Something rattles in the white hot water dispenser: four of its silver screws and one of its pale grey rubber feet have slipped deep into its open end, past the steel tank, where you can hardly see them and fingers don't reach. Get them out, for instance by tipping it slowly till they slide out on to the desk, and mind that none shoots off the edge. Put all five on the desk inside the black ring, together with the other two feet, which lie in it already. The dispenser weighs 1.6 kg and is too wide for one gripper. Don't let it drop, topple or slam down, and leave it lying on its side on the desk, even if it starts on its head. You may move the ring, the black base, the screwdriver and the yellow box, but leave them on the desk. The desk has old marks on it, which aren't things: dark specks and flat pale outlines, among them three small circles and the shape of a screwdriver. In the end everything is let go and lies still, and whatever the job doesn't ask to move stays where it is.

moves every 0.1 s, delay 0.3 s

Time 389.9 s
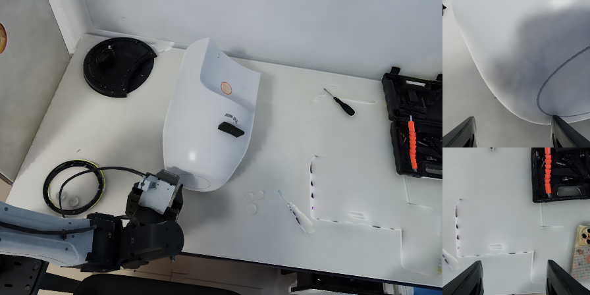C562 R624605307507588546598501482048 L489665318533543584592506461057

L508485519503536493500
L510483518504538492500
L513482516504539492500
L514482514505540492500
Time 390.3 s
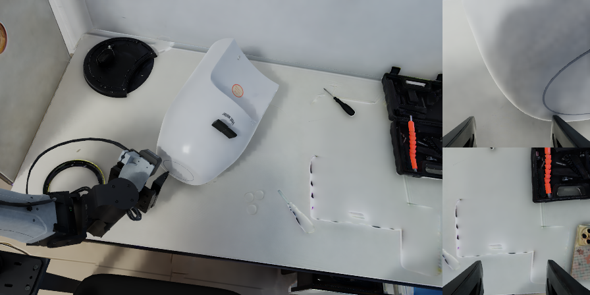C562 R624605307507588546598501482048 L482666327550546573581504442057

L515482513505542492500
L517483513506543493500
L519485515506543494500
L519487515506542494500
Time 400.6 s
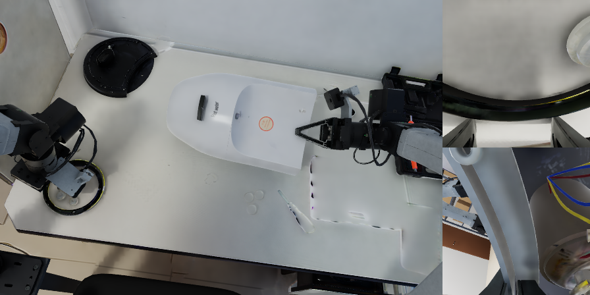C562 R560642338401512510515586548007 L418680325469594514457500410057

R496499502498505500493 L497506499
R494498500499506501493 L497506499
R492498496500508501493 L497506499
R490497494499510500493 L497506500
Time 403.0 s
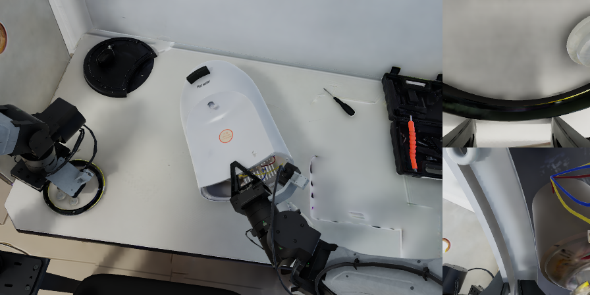C562 R522641317467513594550587506007 L418680325469594514457500410057

R485502507499522500494 L497506499
R488501508497519500494 L497506500
R493499509495516500494 L497506499
R496498509494513499494 L497506499
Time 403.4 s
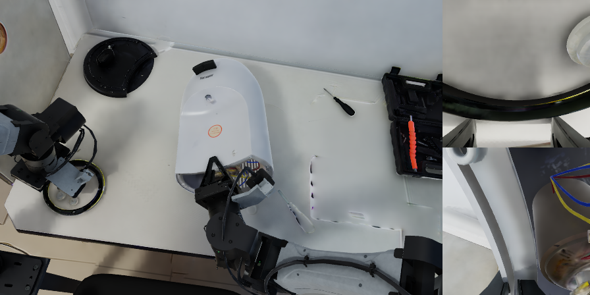C562 R513640320491513599549587493007 L418680325469594514457500410057

R499497508493510499494 L497506499
R501497507492507498494 L497506500
R502498506492505497494 L497506499
R502499504492502496494 L497506499
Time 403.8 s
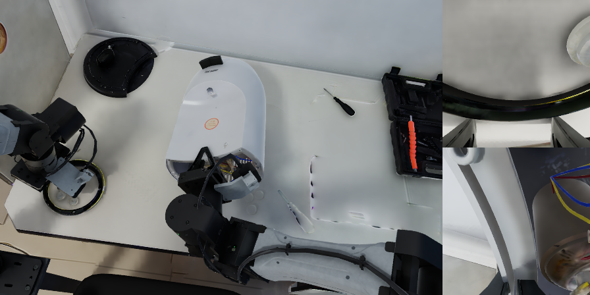C562 R510638324501519598546587483007 L418680325469594514457500410057

R501501501493501495494 L497506499
R501502499494500494494 L497506499
R500503498495499494494 L497506499
R499503498497499494494 L497506500
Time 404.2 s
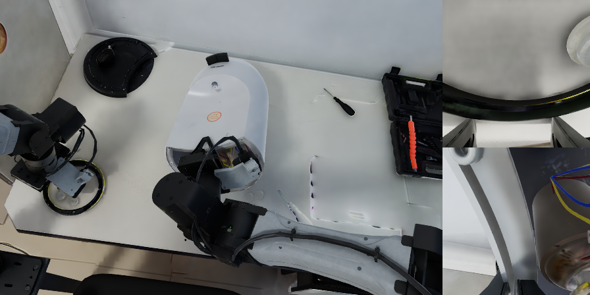C562 R511635328506527596541587473007 L418680325469594514457500410057

R498504497497498494494 L497506499
R498504497498498494494 L497506499
R498504497498498494494 L497506499
R498504497498498494494 L497506499
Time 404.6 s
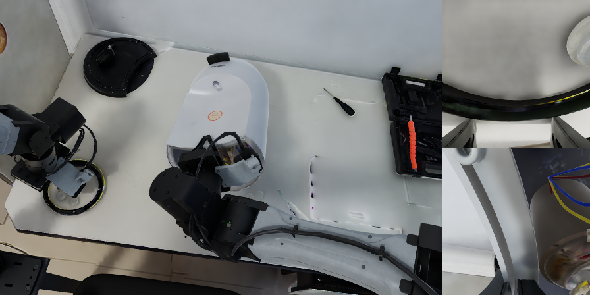C562 R511635328507528596540587471007 L418680325469594514457500410057

R498503497498498494494 L497506499
R498503498499499495493 L497506499
R498503498499499496493 L497506500
R499502498500499497493 L497506499
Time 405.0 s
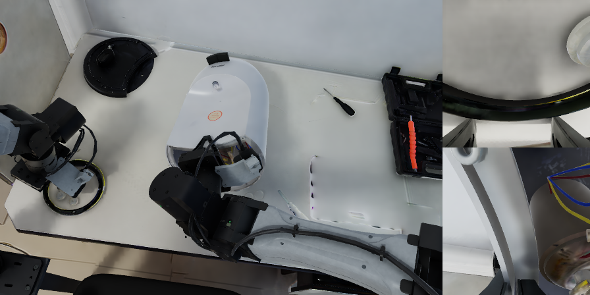C562 R511635328507529595541586471007 L418680325469594514457500410057

R499502498 L497506499
R499502499 L497506499
L497506499
L497506499
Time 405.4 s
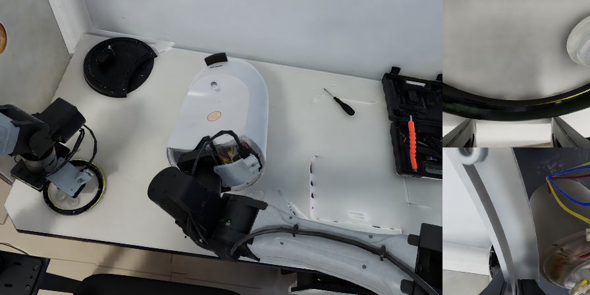C562 R511635327507530595544584470007 L418680325469594514457500410057

L497506499
L497506499
R501500499500501501540 L500502497499499501500
R501501498500501500540 L502498494499496501500
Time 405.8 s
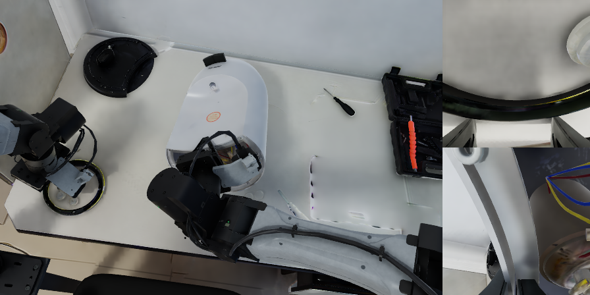C562 R511636327507530595546584470007 L418680325469594514457500410057

R500499497500500502540 L508498491498496499500
R497497495500498505540 L514498488497495496500
R499491483497493507540 L522498487495495491500
R503484471494488509523 L530498485494495486500
R505475461492484513507 L536498483493495483500
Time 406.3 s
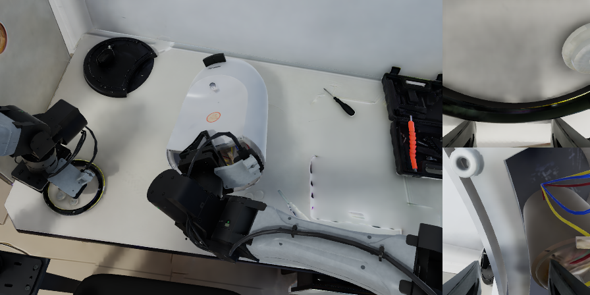C562 R513636327510531595549581469070 L419680324469594513460500409057

R503468457491481517500 L541498482492495480500
R509474460491479518500 L543498481493494484500
R515485464490477518500 L544498481495494488500
R507493476492482514500 L534498486496495492500
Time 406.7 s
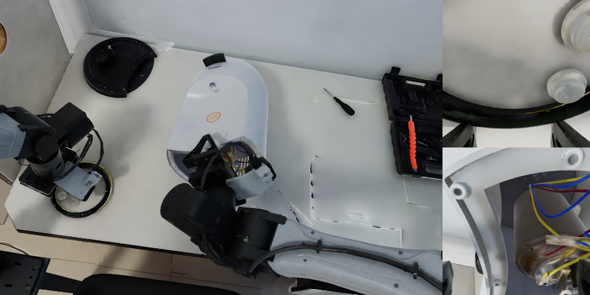C562 R517634319503535594552580469093 L425680321477597509463500407057

R506493482494481516500 L529497489497494495500
R509493485495480518500 L528497490498493497500
R511496488496483515500 L523497492499495498500
R512487489497482518500 L527498492499494498500
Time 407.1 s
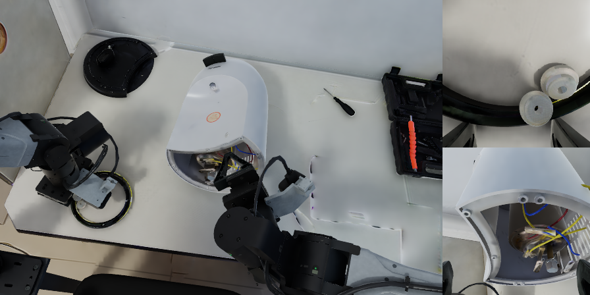C562 R525630308485541590548582471093 L436680315487599505465500406057

R510485489498479520500 L529497492499493499500
R508489490499481517500 L525497494499494499500
R510487488499480518500 L528497491500492497500
R509486486499477520500 L527498489499488497500
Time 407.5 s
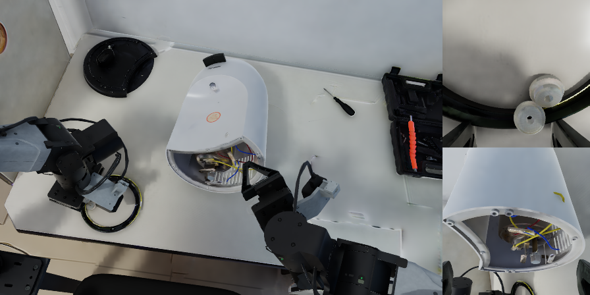C562 R536633305470544585544585472093 L444680312487599503470499405057

R507488488500480517500 L523498492499489498500
R508488490500477518500 L528498491499488497500
R508490492500473520500 L529498489499487497500
R505491493501476517500 L525497491499489497500
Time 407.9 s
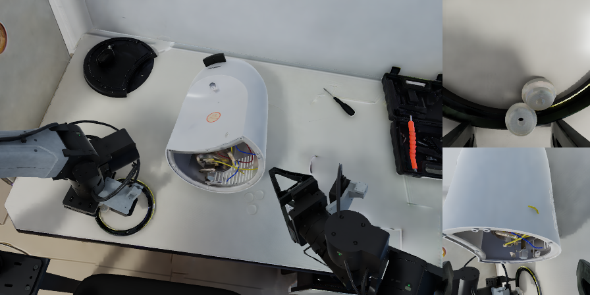C562 R548634303458542580537589472093 L452680308488599502476499403057

R498490498503472519500 L528497490499488497500
R490489504504467521500 L530497489499486497500
R491486504506472519500 L526498492500489497500
R484487508508472517500 L529498491500489497500
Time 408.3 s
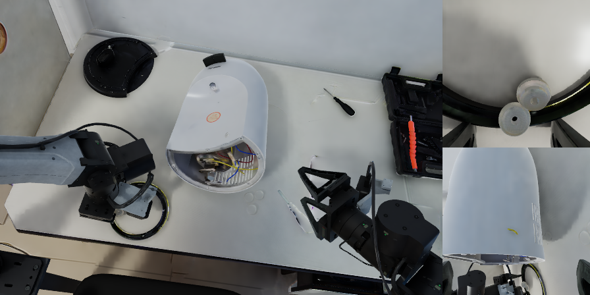C562 R557637305448541575530591471093 L458680306489599501484499401057

R474480510512470518500 L530498491500487497500
R480475514514476516500 L527497494500489497500
R483475521514479516500 L531498492500488496500
R481466526518478517500 L533498491500485496500
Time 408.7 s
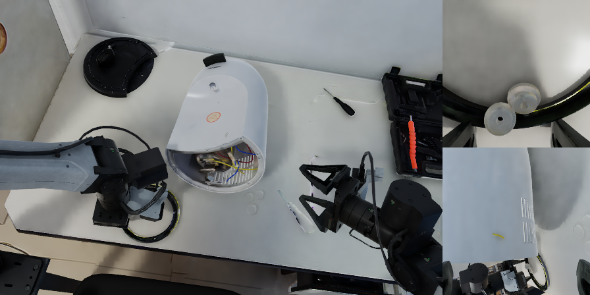C562 R559645311431539561523592467093 L465680302490600500496500400057

R483464525519482515500 L530498494501488497500
R485468527518482514500 L532498492501487496500
R486470527518481514500 L532498493501486497500
R488472524516484512500 L528498495501488497500
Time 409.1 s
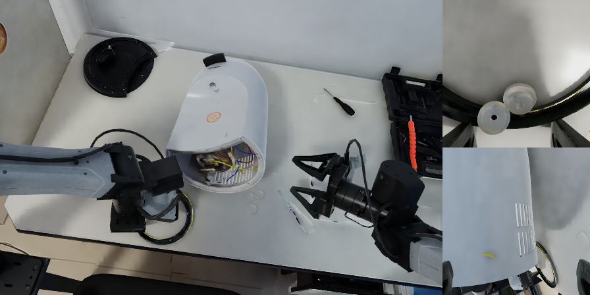C562 R558652320422535552517592465093 L474680298492600499506500400057

R490477525514484512500 L531498496501490498500
R489478525513482513500 L531498497500490498500
R490479522512484512500 L527498498500493499500
R492484523511484512500 L528498498501492499500
